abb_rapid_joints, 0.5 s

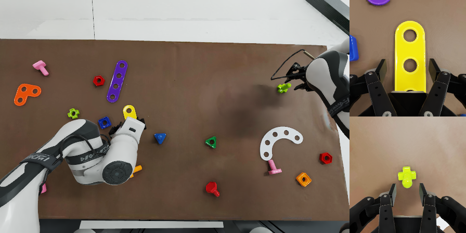R joints -2 37 -10 -79 6 114 30, 710 -501 75, -1 -1 -100, -65 -76 1, 46. L joints -12 11 -15 -133 62 157 -95, 550 192 20, 48 14 -87, 28 -96 0, 70. Camera 459 14 760, 15 -2 -99, 0 -100 2
T_ROB_R: MoveAbsJ [-1.7,36.6,-9.5,-79.3,6.0,114.0,30.3], vmax, fine, tool0;
T_ROB_R: g_MoveTo 45.6;
T_ROB_L: MoveAbsJ [-12.2,11.1,-14.8,-132.9,62.4,156.6,-94.9], vmax, fine, tool0;
T_ROB_L: g_MoveTo 69.6;

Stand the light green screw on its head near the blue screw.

T_ROB_R: MoveAbsJ [-1.7,37.8,-9.4,-80.8,6.3,117.2,30.3], vmax, fine, tool0;
T_ROB_L: MoveAbsJ [-12.5,13.5,-14.7,-131.5,64.8,156.1,-97.5], vmax, fine, tool0;
T_ROB_L: g_MoveTo 70.2;
